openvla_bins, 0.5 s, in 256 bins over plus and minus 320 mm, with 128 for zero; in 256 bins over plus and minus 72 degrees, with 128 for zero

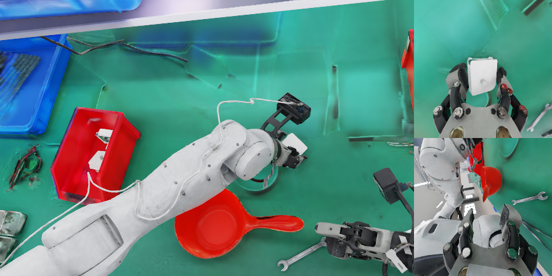R 215 173 672, -79 -5 61, 52 47 71, 60. L 199 30 888, 58 3 81, 66 56 -50, 62. Camera 857, -30 -41 -86

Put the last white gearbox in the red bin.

128 128 128 128 128 128 126 86 123 119 127 125 119 44
